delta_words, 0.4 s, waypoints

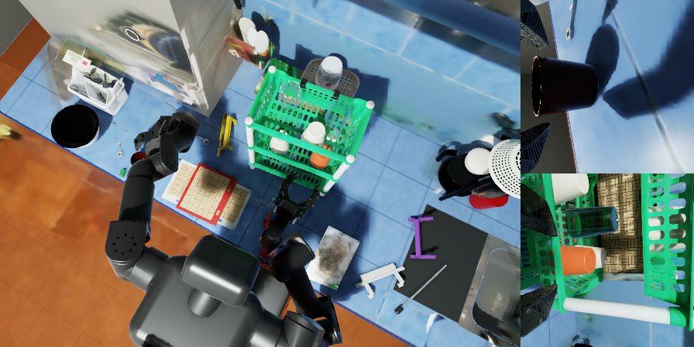R 161 1131 299, 52 25 82, 85 0 -53, 65. L -505 1381 437, -64 65 -42, 55 0 -84, 92. Camera 1435, 0 96 27, 100 0 0

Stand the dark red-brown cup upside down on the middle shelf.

R right 0 tipaway 0 open 1 L tipaway 0 close 46
